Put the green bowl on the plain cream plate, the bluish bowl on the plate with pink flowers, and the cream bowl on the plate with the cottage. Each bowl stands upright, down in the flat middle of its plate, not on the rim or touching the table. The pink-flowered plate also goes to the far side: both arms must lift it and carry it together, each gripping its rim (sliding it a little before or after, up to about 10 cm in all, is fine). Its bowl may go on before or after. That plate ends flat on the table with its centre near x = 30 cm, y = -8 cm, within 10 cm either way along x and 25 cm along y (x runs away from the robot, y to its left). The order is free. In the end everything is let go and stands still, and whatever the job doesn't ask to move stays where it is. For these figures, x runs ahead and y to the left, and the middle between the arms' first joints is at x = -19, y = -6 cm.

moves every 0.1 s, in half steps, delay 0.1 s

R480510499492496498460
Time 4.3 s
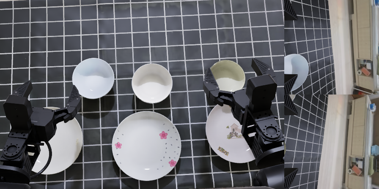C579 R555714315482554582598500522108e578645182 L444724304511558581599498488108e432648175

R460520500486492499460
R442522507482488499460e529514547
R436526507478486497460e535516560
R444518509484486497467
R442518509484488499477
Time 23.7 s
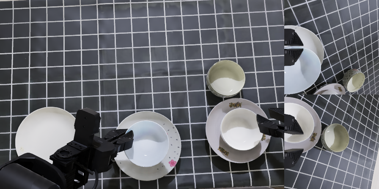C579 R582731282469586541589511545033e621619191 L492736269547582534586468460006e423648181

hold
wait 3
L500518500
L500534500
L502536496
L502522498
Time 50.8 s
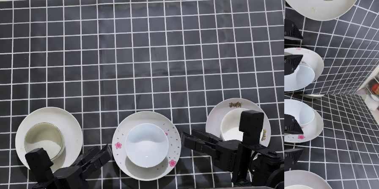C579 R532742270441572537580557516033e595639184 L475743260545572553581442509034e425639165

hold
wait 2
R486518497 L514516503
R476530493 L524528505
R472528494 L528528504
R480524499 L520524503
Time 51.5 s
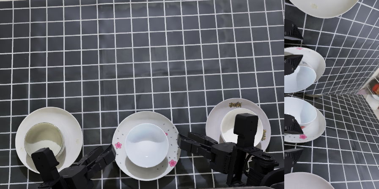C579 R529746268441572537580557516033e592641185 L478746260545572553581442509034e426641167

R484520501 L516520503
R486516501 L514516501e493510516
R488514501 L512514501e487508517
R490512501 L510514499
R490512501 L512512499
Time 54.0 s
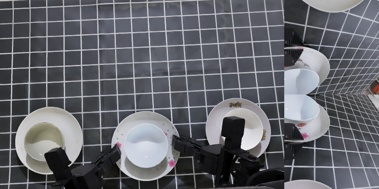C579 R524753268441572537580557516006e589644188 L483753261545572553581442510007e427645172

hold
hold
R498488504 L500488506
R498476508 L501476510
R497468524500502502494 L499468526
R498466538 L498466542500502500494
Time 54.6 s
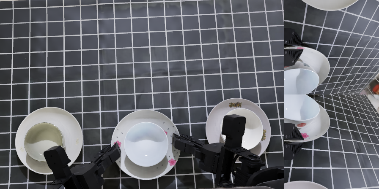C579 R524750269441572537580557516006e589644188 L483750262545572553581442510007e426645172

R497468558500504500494 L497468562502504500494
R496472570 L496472576
R496478568 L496478572502504500494
R496482570502504502494 L496482572e485518551
R494486572 L496486574502504500494
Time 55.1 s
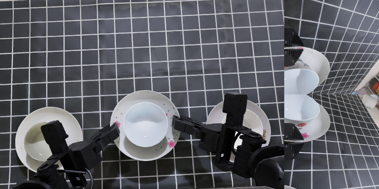C579 R524744282442572538581557513006e589646194 L482744277546572552581442508007e424648179

R496490568500504500494 L498490570
R498492568 L500494570500504500494
R496496570502504500494 L498498572
R496494570 L498496572500502498494
R496496568500504502494e495508556 L498498570500502498494
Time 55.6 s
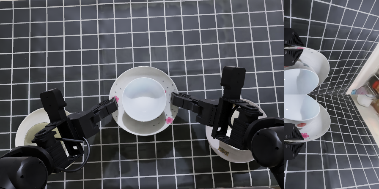C579 R523743298443572540581557511006e586650205 L481743294548572551582443505007e423652193

R496500572500506502494e495506562 L498500574500504500494
R496500570 L498500572
R496502570 L500504572500502498494
R498506572500504500494 L500508572500504498495
R496504568 L498506570
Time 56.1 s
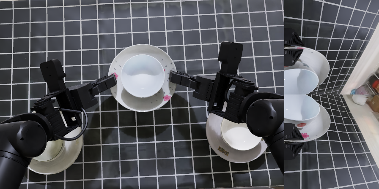C579 R522744316444572541581558508006e582651220 L480744313549572549582442502007e425655211

R495508564 L500510566
R497512556502504500494 L501514556500502500495
R497510548 L499512548
R496508538e494492544 L498510538
R498504530e502490538 L502508528e500490540
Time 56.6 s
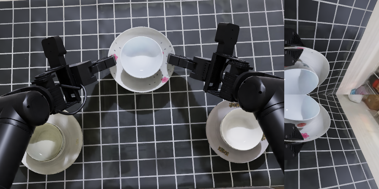C579 R522747327445572543581558507006e578651231 L480747325550572548582443501007e428654225

R499508522 L503510520500502498495e500490536
R497512516 L501512514
R499512514 L501512512
R499510514500502500494 L503512512
R499508512 L503510510
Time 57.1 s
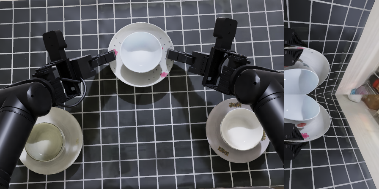C579 R521750331445572543581558507006e576649237 L480750329551572548582442500007e429653232

R499508510 L502508506
R498508508e503494516 L502508504
R500504506e507494514 L502506502
R502502504 L504504502
R500500504 L504502502
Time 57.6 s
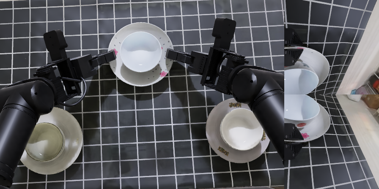C579 R521752332445572543581558506006e576649240 L479752330551572548582442500007e431652234

R500498504 L504500502e492496506
R500498506 L502498502e492496506
R498498506
R498498504
hold
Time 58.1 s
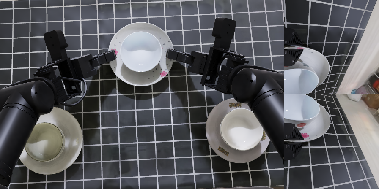C579 R521752332446572543581558506006e576649241 L479752330551572548582442500007e430652235

hold
hold
R500500502500500500529 L502500500500500500529
R500502502500500500529 L502502500500500500529
R502496500500500500524 L498496502500500500524
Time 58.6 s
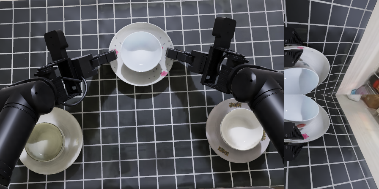C579 R521752333446572544581558506017e576648240 L480752330551571548581442500018e430652235

R510496493498500498509 L488494499500500502510
R528476490 L470472498
R544458492 L456454496
R554438495 L448432501
R552426495 L452418501
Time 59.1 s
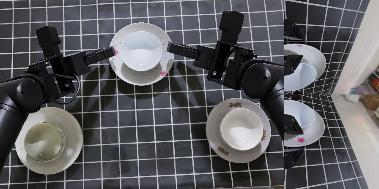C579 R526741334445572544581558506033e583648237 L475742330552571547581442500034e423651231

R540422496 L460416502
R532426494 L470420502
R518462493 L484456499
R512494493 L490488501
R507510488 L494506496
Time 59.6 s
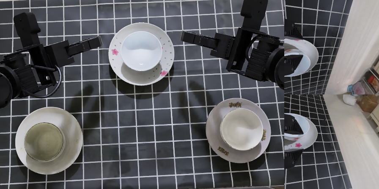C579 R532726335445571544581558507033e592646233 L470727331552571548581441499034e414649225

R505510490 L492504498
R508510492 L494504498
R508510492 L494504498
R506508494 L494504498
R504506496 L494502500
R502504498 L496502500
